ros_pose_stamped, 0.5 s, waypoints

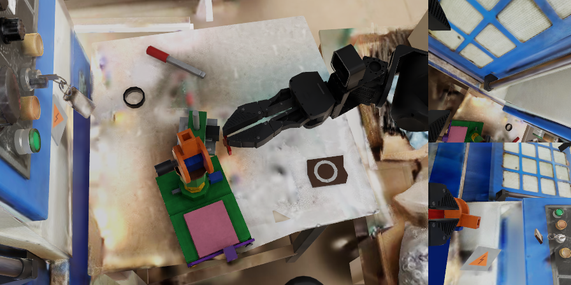R 384 -224 227, 35 94 -5, 94 -35 -1, 13. L 265 234 528, 54 -9 -84, -16 -99 0, 108. Camera 169 35 1039, 26 -26 -93, -71 -71 0
right_pose: {position: {x: 0.3843, y: -0.2242, z: 0.2271}, orientation: {x: -0.597, y: -0.408, z: -0.565, w: 0.398}}
right_gripper: {position: 0.0129}
left_pose: {position: {x: 0.2653, y: 0.2339, z: 0.5277}, orientation: {x: 0.956, y: -0.077, z: 0.282, w: 0.024}}
left_gripper: {position: 0.1077}

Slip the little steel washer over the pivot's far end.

right_pose: {position: {x: 0.3730, y: -0.2744, z: 0.1617}, orientation: {x: -0.709, y: -0.535, z: -0.376, w: 0.263}}
right_gripper: {position: 0.0000}
left_gripper: {position: 0.1078}
